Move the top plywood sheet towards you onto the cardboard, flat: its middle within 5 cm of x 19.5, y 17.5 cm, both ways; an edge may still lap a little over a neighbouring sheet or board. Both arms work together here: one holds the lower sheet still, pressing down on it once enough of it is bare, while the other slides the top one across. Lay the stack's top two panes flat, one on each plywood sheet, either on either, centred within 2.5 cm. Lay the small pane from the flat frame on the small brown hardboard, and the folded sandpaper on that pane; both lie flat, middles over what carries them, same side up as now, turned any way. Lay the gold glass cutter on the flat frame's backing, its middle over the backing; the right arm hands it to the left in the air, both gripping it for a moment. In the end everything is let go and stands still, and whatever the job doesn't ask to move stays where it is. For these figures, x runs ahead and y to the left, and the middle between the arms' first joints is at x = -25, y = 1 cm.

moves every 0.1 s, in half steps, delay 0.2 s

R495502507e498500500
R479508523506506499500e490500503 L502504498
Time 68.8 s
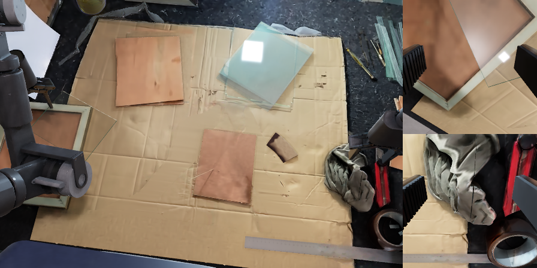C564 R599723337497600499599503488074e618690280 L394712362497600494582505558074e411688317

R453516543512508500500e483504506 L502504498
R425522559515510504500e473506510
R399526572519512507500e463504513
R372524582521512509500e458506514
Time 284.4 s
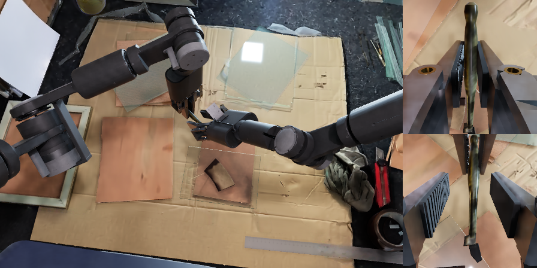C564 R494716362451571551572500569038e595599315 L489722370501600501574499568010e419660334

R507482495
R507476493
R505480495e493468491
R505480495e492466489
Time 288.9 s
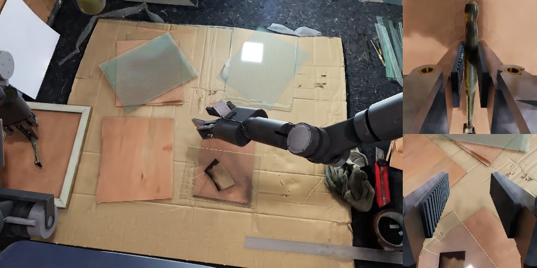C564 R497707359451571551572500569038e597588311 L381741361500600501593499538010e388706298

L500502498500500500525e510500499
L500500500500500500521e510498503
L502500500500498500505
hold
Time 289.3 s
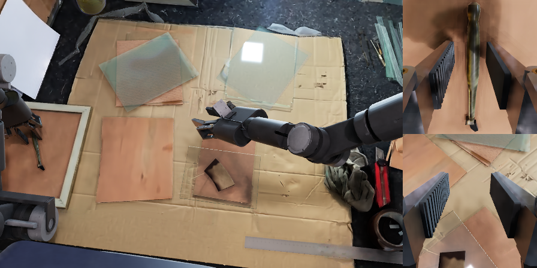C564 R497707359451571551572500569038e597588311 L380743361500600501593500538031e389707297

hold
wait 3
L500488500
L500476500
L501478504
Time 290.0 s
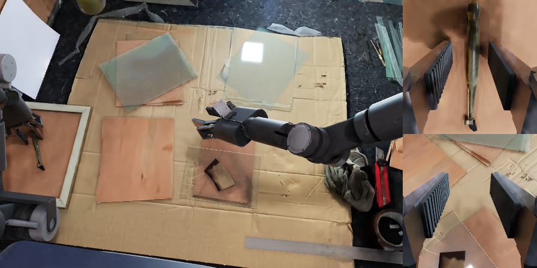C564 R497707359451571551572500569038e597588311 L380743360500600501592500538033e390706297

L501478504500500500514
L500474500500500500514
L500470502500500500510
L500470502
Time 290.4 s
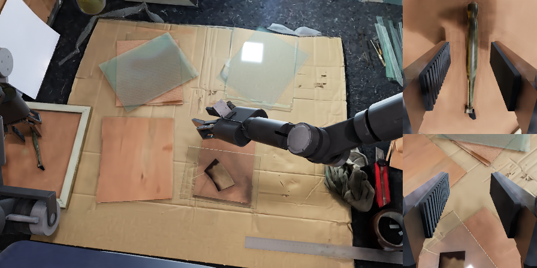C564 R497707359451571551572500569038e597588311 L380738360500600500592500538040e390705300

L501480504
L499480504502500500515
L498474500502500500515e516490514
L500472502500500500510e519486518
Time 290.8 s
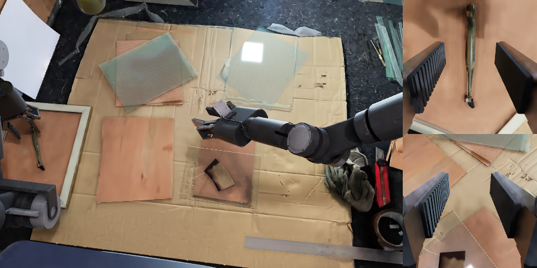C564 R497707359451571551572500569038e597588311 L381733360500600500592500538047e391703303

L505472503
L500480502
L500492502
hold
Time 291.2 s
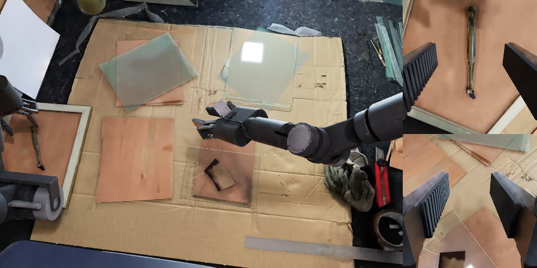C564 R497707359451571551572500569038e597588311 L380728361500600500592500538058e392700306

hold
hold
hold
hold
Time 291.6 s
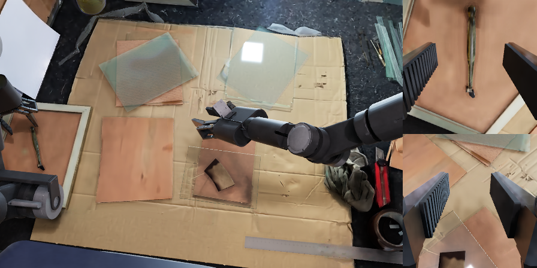C564 R497707359451571551572500569038e597588311 L380727361500600500592500538058e392700307

hold
hold
hold
hold
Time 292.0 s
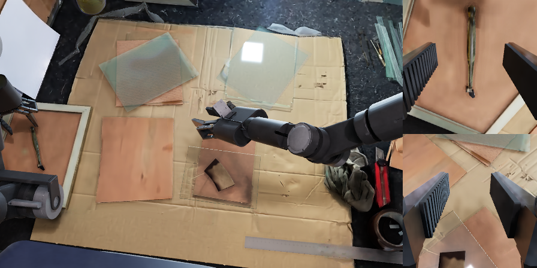C564 R497707359451571551572500569038e597588311 L380727361500600500592500538058e392700307

hold
hold
hold
hold
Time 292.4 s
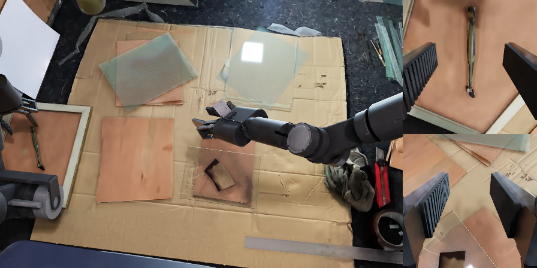C564 R497707359451571551572500569038e597588311 L380727361500600500592500538058e392700307

done
